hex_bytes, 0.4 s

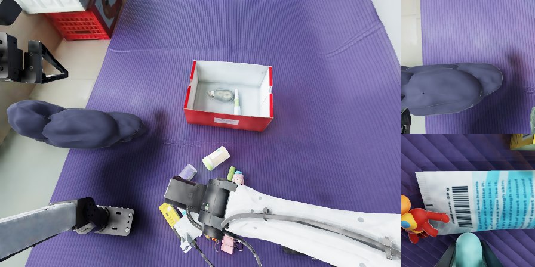R 1 542 -8, -9 99 -9, -66 1 75, 18. L -335 249 251, 5 88 47, 99 0 -11, 98. Camera 560, -4 92 40, 100 4 0

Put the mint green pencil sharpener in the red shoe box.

77A7826D589B7A77CAFFF800800800800800800000
